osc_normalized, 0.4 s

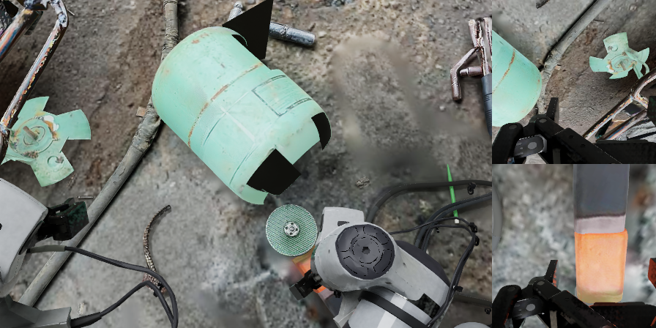R 221 -34 67, 0 0 -100, -44 90 0, 88. L 346 365 395, 48 2 -88, 1 100 3, 87. Camera 181 123 945, 31 -6 -95, -18 -98 0

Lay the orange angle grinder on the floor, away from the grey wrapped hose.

[-0.004, 0.008, -0.184, 0.003, 0.001, -0.001, -1.00, 0.000, 0.000, 0.000, 0.000, 0.000, 0.000, -1.00]
